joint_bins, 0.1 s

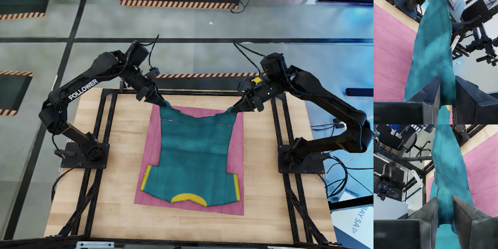R joints -38 71 75 -47 -52 16, 80 -135 349, -34 84 -42, 70 -8 -71, 12. L joints 42 86 90 -62 60 2, 100 114 348, -47 -77 -43, -70 3 71, 12. Camera -304 27 1034, 43 0 -90, 2 -100 0

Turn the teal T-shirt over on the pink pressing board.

126 129 125 130 126 125 0 129 128 124 132 128 130 0
